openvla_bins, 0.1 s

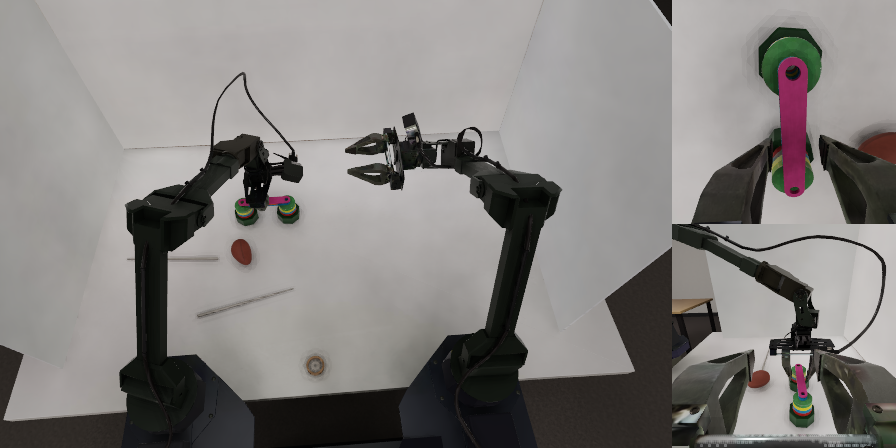R 34 -138 900, -100 6 -3, -7 -84 54, 54. L -192 -61 1069, -1 54 84, 6 84 -53, 38. Camera 960, -1 -52 -86

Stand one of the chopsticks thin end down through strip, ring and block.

120 136 128 120 133 110 121 123 123 119 128 128 128 149
